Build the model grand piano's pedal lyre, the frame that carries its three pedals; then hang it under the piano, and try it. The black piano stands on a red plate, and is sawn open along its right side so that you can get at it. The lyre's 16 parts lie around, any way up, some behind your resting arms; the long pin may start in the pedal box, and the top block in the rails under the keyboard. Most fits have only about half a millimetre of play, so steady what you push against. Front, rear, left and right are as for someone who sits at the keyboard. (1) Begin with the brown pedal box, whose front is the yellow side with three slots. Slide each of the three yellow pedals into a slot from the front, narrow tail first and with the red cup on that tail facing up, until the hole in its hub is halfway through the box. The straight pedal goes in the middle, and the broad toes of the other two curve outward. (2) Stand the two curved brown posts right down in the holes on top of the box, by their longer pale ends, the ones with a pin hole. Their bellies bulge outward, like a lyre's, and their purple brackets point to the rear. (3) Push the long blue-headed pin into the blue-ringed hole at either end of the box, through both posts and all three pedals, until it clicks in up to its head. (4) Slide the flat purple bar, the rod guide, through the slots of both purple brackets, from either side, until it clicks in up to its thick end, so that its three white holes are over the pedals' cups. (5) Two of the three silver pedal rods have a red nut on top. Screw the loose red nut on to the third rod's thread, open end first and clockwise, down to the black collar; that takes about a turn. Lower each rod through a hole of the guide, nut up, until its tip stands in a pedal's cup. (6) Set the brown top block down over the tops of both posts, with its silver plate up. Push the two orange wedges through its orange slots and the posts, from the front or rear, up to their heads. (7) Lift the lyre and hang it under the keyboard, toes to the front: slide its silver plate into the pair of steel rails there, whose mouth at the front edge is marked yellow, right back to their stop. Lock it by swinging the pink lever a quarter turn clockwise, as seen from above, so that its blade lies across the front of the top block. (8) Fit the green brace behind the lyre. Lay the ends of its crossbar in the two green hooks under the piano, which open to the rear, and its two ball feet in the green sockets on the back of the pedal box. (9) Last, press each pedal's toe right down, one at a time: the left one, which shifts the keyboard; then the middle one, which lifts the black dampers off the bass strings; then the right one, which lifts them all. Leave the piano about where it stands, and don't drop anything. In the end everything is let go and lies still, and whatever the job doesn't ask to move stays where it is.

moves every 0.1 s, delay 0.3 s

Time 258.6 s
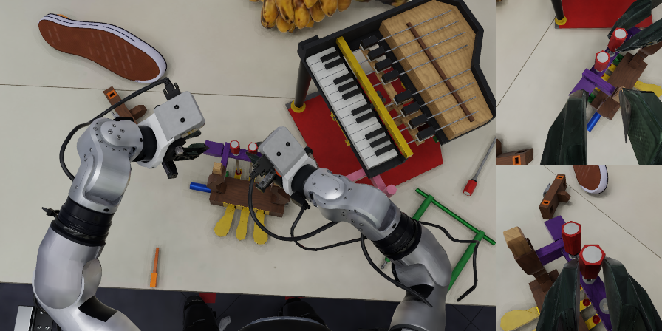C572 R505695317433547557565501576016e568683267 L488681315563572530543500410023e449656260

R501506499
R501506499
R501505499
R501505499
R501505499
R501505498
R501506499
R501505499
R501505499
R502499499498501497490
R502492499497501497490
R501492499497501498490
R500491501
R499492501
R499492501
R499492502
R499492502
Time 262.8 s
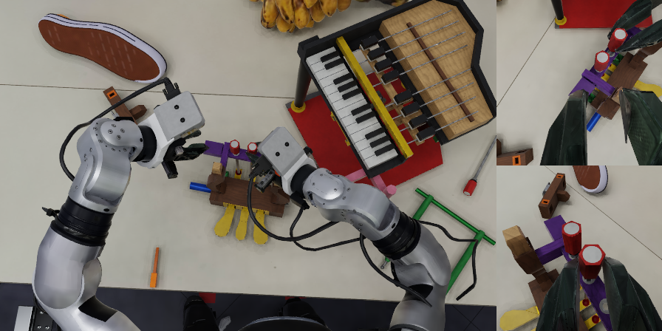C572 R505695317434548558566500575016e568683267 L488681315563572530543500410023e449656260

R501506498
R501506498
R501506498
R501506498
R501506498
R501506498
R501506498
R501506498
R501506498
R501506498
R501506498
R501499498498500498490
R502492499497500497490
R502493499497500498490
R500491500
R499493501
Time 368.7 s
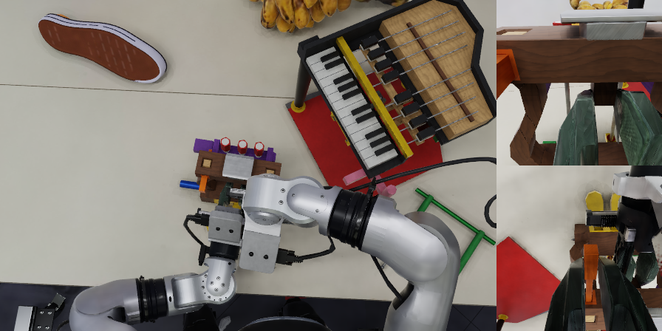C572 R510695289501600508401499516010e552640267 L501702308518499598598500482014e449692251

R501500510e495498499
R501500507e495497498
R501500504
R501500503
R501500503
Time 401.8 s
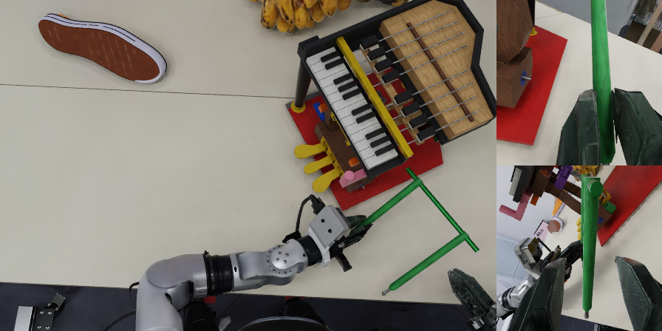C572 R586703268449516584552584516038e583689199 L559716291588518544547477415012e473697262

R496502507
R492503512500500501500
R490503514
R491503511501499502500
R493502509
R494501508
R494500507
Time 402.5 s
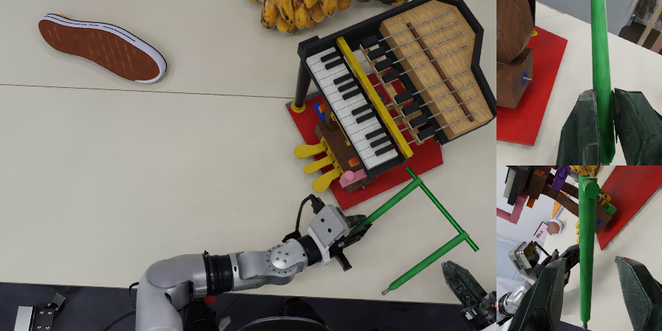C572 R584704273449515585551585516038e583692201 L559716291588518544547477415012e473697262

R494500507
R494500507
R494500507
R495500504
R497499502
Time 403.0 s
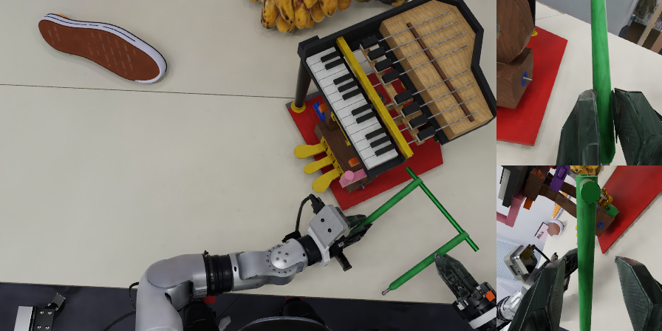C572 R582705275449515585551585516038e583694203 L559716291588518544547477415012e473697262

R498498500500499500462
R498498500500499500462
R498498500500499500477
R500499501500500500490
R500499501500500500490
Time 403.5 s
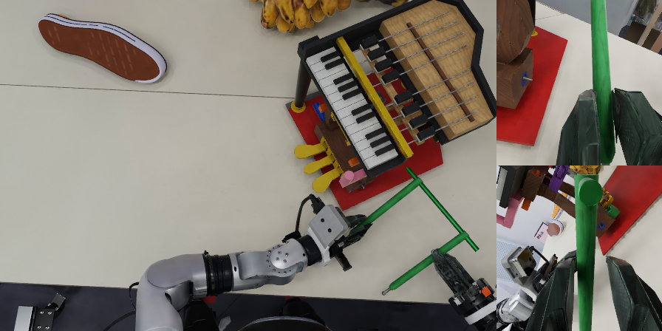C572 R581706277449514585550585516018e583694204 L559716291588519544547477415012e473697262

R500500500500500500490
hold
hold
hold
hold
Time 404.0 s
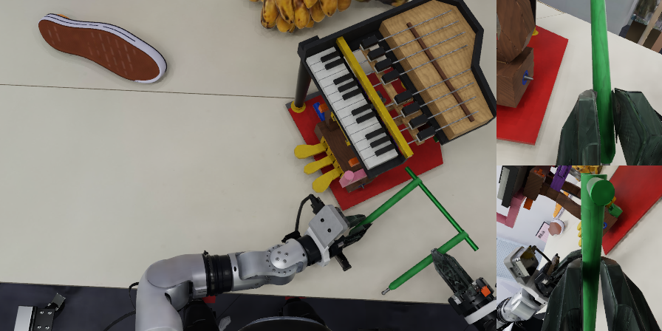C572 R580705277448514584550585516012e583694204 L558716291588519544548477415012e473697261

L501500499500500499516
L501499499500500499516
L500500500500500500512
L499504501
L499503500
L499502501
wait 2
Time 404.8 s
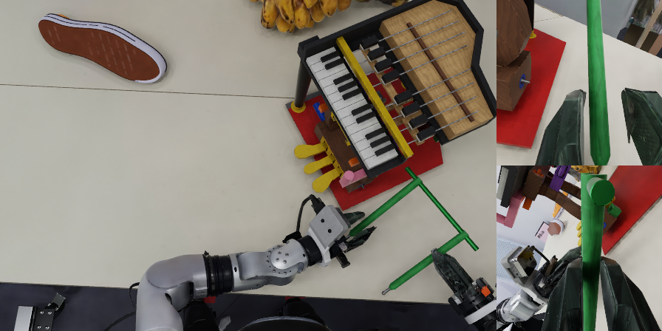C572 R581705277448515584550585516012e583694204 L559715291588517544547476415027e473697261

hold
L489498495
L478497490
R506498501504503495490 L473494484
R511496503509505490490 L476492481
R515494504512507486490 L487492485
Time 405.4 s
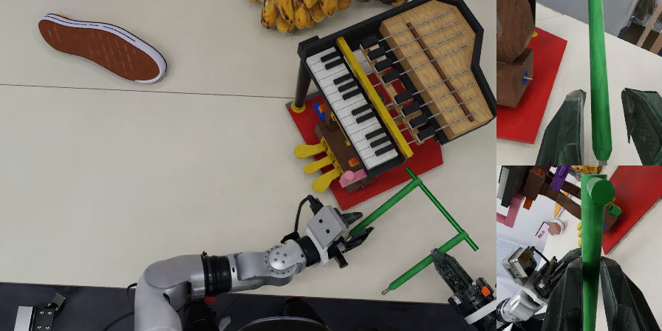C572 R581705277448514584550585516012e582695203 L555715291587518545548476416027e471697261

R517493505513507484490 L496495491
R517493505513507484490 L501498496
R517492506513507484490 L501500497
R518491508513506484490 L501500498
R517491509512505485490 L501500498
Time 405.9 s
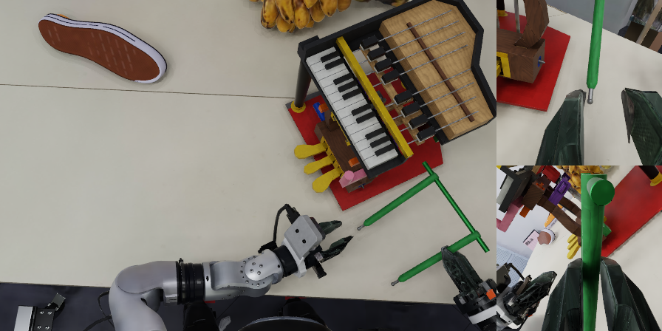C572 R586704278457510590563574522012e580696203 L548713287588518544548476415027e463695259

R513494507508504489490
R510496507505503492490
R508497507504502494490
R507497508503501495490
R506497507503500496490
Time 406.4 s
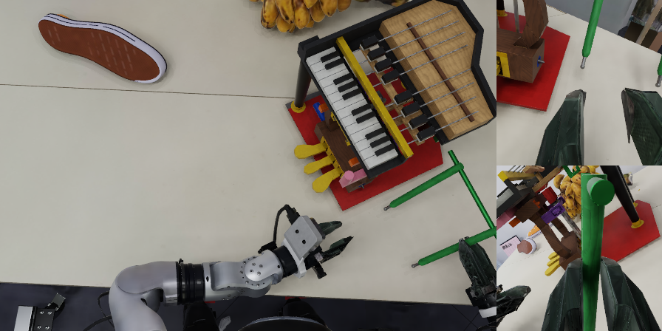C572 R592701281465503594578556527012e579698204 L548713286588518544548476415027e462696259

R505497507503500496490
R506497507503501496490
R505497506502501496490
R503498504501500497490
R502499502
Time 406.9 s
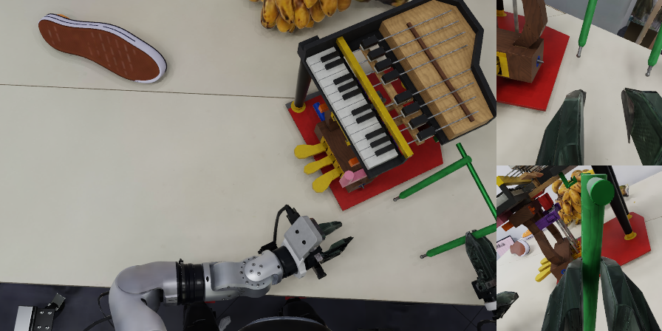C572 R595699284467500594582549529012e580699207 L548713286588518544547476415027e462696259

R501499502
R500499502
R500499501
hold
hold
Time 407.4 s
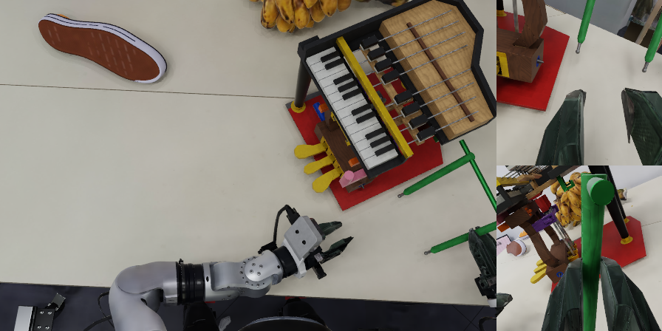C572 R596699285467500594583547529012e581699208 L548713286588518544547476415027e462696259

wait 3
R495499513
R490499525
R486499532500498500490
R485501532
R486502532
R486504533498499500490
R486504533498498500490
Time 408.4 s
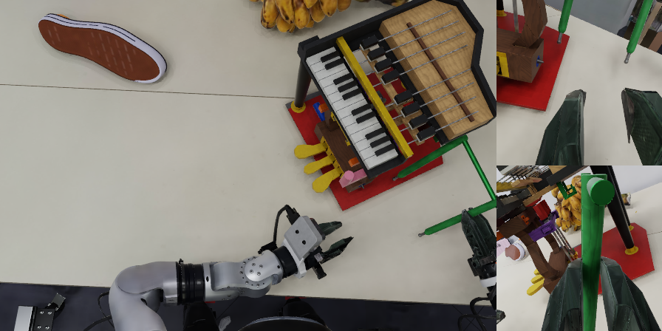C572 R592697294466498594584545531012e582700214 L548713286588518544547476415027e462696259

R486504532498497500490
R486504532498497500490
R486503532499497500490
R491503521
R492504518
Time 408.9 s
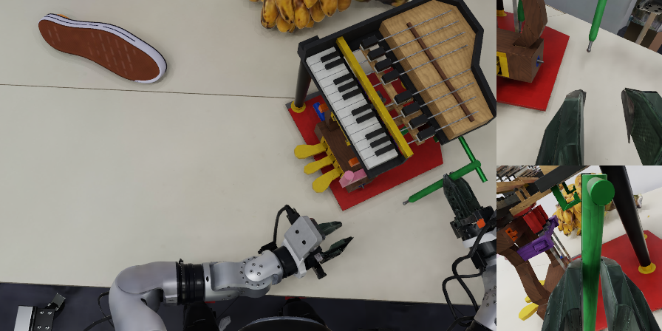C572 R586697310463499593582546534012e583701226 L548713286588518544547476415027e462696259

R492502518499498500490
R490499520
R493501514
R493500511
R493499510500498500490
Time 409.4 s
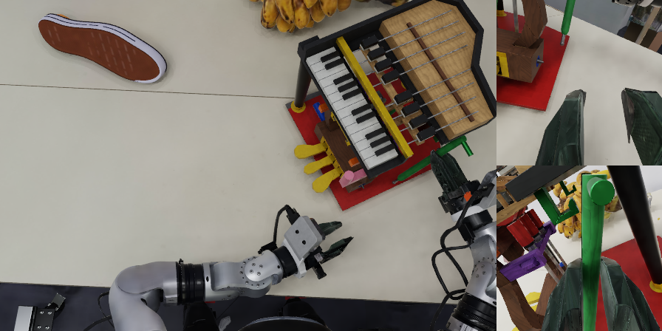C572 R582698319461500592581546535012e582700235 L548713286588518544547476415027e462696259

R492497510
R492498509
R493497508
R492496507500499501490
R491495506
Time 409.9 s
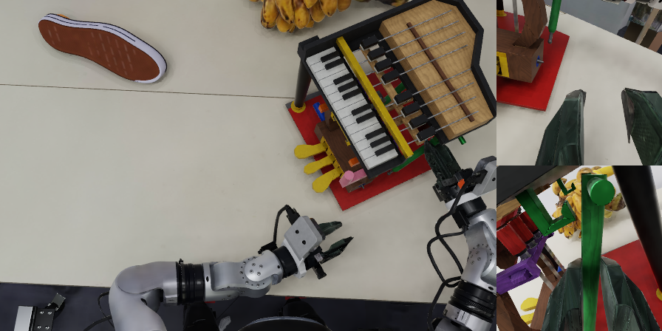C572 R580698323459500591581546536012e582700239 L548713286588518544547476415027e462696259

R491495505
R491494503501497501490
R493494502502497501490
R493494502502498501490
R495495502
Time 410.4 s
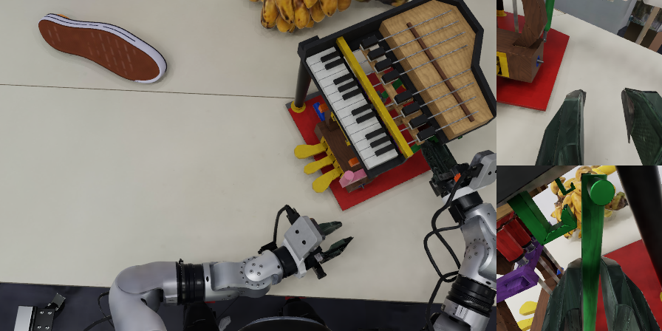C572 R580698325460502592581547535012e581699241 L548713286588518544547476415027e462696259

R495494502
R496495502
R497497501
R498499500
hold
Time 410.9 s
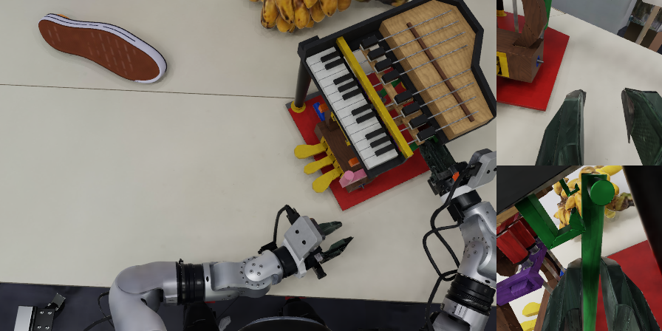C572 R578697325459500591580547536012e581699241 L548713286588518544547476415027e462696259

hold
hold
hold
R497500499499499501490
R494499497
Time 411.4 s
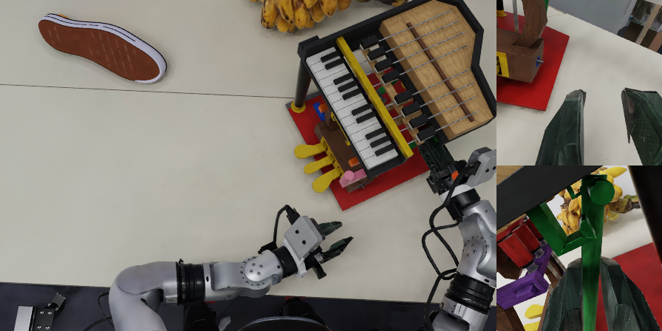C572 R578696325458500591580547537012e581699241 L548713286588518544547476415027e462696259

R492499496
R493499496
R494498497
R494499497
R496500498
R498501499
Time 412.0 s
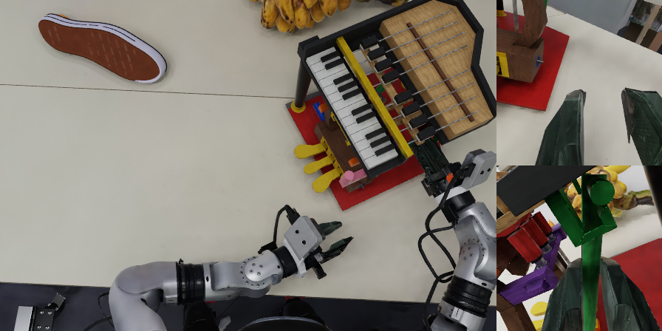C572 R575696324457500590579548538012e580700240 L548713286588518544547476415027e462696259

R499503499
R500503499
R500504500
R500504500
R500504500
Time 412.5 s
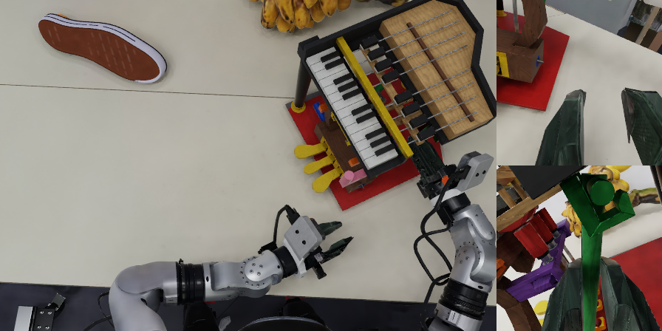C572 R573697323457500590579548538012e580701239 L548713286588518544547476415027e462696259

R500504500
R500504500
R500503500
R500502500
hold
